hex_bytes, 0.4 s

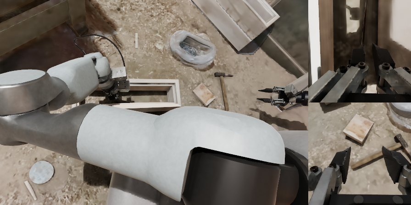R 772 758 321, -66 70 26, 36 0 93, 45. L 93 923 291, 36 93 -6, 11 -10 -99, 12. Camera 991, 27 92 28, 96 -28 0

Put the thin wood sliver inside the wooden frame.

80080080080080080082089E6F03268DD852707DF8
